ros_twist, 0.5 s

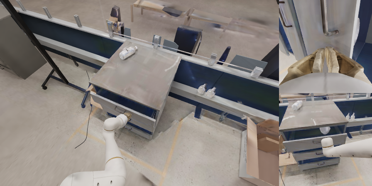R 706 -20 -164, 78 0 -62, 62 2 78, 0. Camera 391 -336 814, 46 32 -83, 57 -82 0

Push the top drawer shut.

twist: {linear: {x: 0.040, y: 0.005, z: 0.001}, angular: {x: 0.00, y: 0.00, z: 0.00}}
gripper: {position: 0.000}
